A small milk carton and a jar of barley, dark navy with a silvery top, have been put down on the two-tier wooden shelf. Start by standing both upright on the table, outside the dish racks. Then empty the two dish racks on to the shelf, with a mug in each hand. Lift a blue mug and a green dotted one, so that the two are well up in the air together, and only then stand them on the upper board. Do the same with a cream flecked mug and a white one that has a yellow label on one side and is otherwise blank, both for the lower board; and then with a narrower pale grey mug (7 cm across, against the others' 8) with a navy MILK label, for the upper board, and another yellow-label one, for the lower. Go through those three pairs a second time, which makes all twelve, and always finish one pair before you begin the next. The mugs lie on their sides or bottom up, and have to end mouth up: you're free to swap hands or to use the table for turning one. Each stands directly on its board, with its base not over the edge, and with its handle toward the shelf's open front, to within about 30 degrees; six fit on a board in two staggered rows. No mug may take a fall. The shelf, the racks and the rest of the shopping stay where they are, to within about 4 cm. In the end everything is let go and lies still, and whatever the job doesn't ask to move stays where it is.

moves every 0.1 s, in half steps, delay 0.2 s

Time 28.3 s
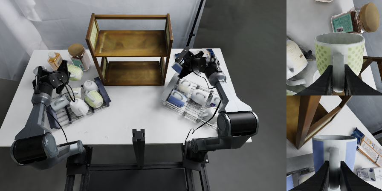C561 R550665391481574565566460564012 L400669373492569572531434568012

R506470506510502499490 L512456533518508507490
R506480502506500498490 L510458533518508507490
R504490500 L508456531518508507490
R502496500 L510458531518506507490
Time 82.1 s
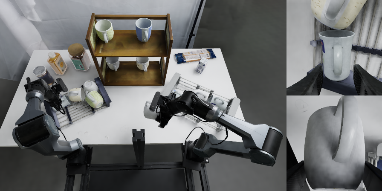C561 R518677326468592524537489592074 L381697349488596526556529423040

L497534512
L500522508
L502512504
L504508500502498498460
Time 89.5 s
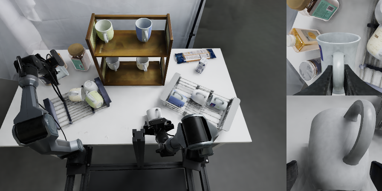C561 R515716331483558579598499521098 L385664372489585551555548432012

R510474463489486509500
R512468459483480517500
R510480473475478521500
R505492484467476520500
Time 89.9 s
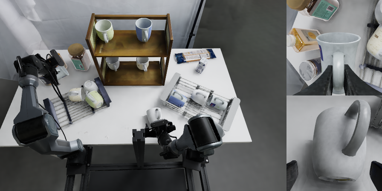C561 R516713327477560577596502527098 L385664372489585551555548432012

R498504498461478518500
R494508502459480516500
R494508506459484512500
R494504508459488508500
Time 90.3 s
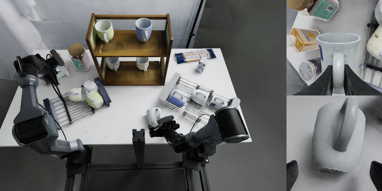C561 R518712325463569562592517536098 L385664372489585551555548432012

R495496510458490504500
R491486514458492502500
R485474515460490502500
R489474513472492498500
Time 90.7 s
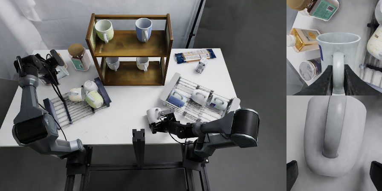C561 R519714327459581542590528533098 L385664372489585551555548432012

R493468518472494492500
R498458526469498486500
R498448532463498482500
R500446528459500476480
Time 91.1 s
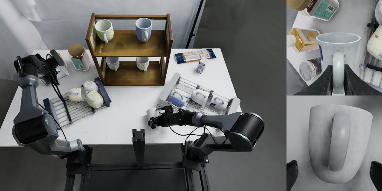C561 R517711329459588524589533531098 L385664372489585551555548432012

R502444526460498472480
R505442524462500470468
R507440522464500468477
R507448516470500472467
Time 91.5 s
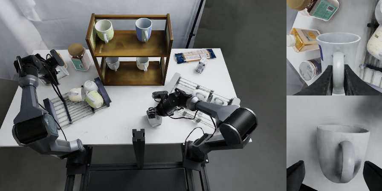C561 R516702334471596504593527526074 L385664372489585551555548432012

R507456512475500477477
R506472506485500485489
R504482502492500494500
R504490500
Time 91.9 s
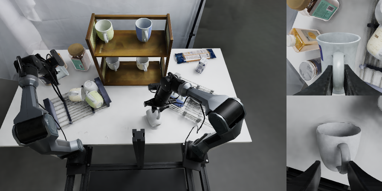C561 R516695337485598489596517524036 L385664372489585551555548432012

R502490502
R502490502
R502490502
R502494502
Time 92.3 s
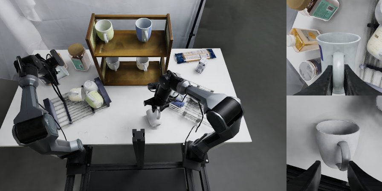C561 R516695337487598487596516524036 L385664372489585551555548432012

R500496502
hold
hold
hold
